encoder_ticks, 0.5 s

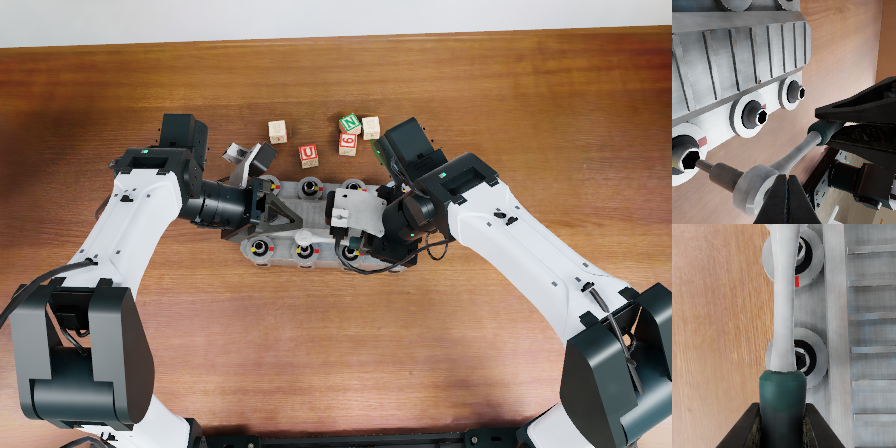R joints 28 99 75 -52 -23 -50, 292 -17 121, 0 44 -90, 99 -14 -6, 19. L joints -4 102 72 -56 56 0, 319 89 150, -3 -83 -56, -8 -55 83, 0. Camera 34 25 892, 35 0 -94, -3 -100 -1
2368,3180,2900,1462,1790,1479,19,1999,3211,2869,1405,2682,2052,0

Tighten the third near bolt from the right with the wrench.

2368,3212,2908,1453,1794,1479,0,1991,3228,2841,1413,2677,2035,0
